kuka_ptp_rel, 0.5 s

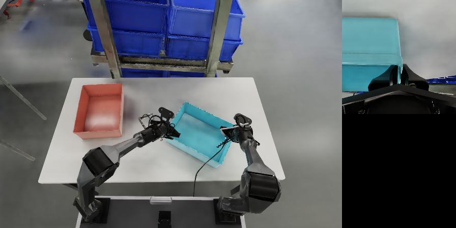R joints -8 88 -51 -9 37 28, 329 -370 82, 35 -14 -93, 51 86 6, 2. L joints -44 114 -79 21 25 -32, 388 -45 86, 53 -30 -79, 49 87 0, 3. Camera -87 -32 989, 52 -2 -85, -1 -100 1

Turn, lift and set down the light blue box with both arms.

R: PTP_REL {A1 14.40, A2 -8.20, A3 8.57, A4 -12.18, A5 10.72, A6 39.17}
R: GRIP(0.0)
L: PTP_REL {A1 9.60, A2 7.54, A3 -13.55, A4 -38.35, A5 8.46, A6 54.93}
L: GRIP(0.0)
